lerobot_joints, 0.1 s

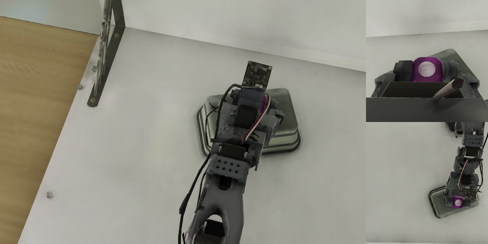R joints 2 -40 54 21 180, 265 -13 86, 82 -5 -57, -7 -100 -2, 36. Camera -202 -15 852, 47 12 -88, 24 -97 -1
{"j1.pos": 2.2, "j2.pos": -39.6, "j3.pos": 54.2, "j4.pos": 20.9, "j5.pos": 179.7, "grip.pos": 37}

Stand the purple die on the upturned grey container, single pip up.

{"j1.pos": 2.7, "j2.pos": -39.6, "j3.pos": 54.7, "j4.pos": 20.2, "j5.pos": 180.0, "grip.pos": 50}
